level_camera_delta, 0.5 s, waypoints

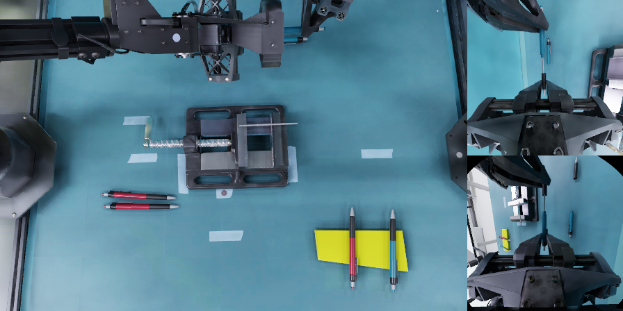R 105 658 377, -33 81 -48, -1 50 86, 8. L -16 664 370, 34 82 47, 0 50 -87, 8. Camera 782, -4 98 22, 100 4 0

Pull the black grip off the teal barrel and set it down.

R500500500500500500492 L489497498500499499492
